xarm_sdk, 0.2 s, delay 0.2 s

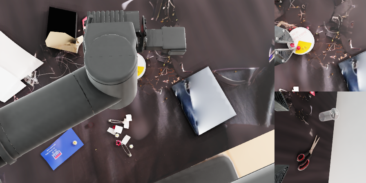R 369 -318 216, 76 25 -59, 30 -95 -2, 108. L 392 16 31, -1 0 -100, -97 26 1, 15. Camera 162 52 850, 20 -6 -98, -30 -95 0
right.set_servo_cartesian([368.5, -318.3, 215.6, -178.0, -53.5, 16.0])
right.set_gripper_position(850)
left.set_servo_cartesian([392.5, 16.3, 31.4, 179.6, -0.2, -105.1])
left.set_gripper_position(114)

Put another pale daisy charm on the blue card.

left.set_servo_cartesian([359.6, 20.3, 51.6, 179.9, -0.1, -105.1])
left.set_gripper_position(125)
